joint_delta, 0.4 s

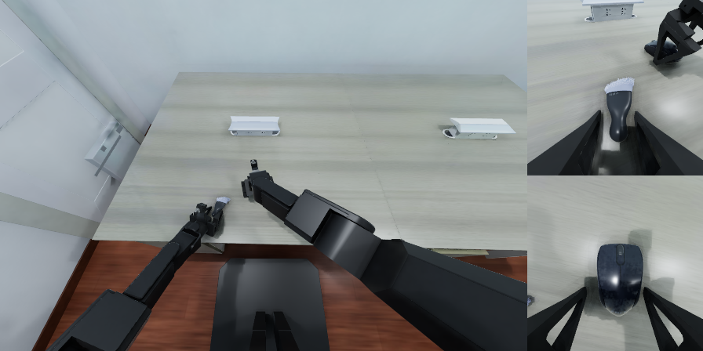R joints -27 -8 55 -48 -32 -33 53, 537 54 17, 24 5 -97, 21 -98 0, 83. L joints -11 -23 -19 73 16 -9 4, 440 228 15, 80 -32 -50, -37 -93 1, 49. Torso joints 0. Base. Camera 219 27 679, 51 0 -86, 0 -100 0

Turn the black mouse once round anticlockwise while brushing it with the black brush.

R500501500500500500500457 L501502498496492501506501 B500500500
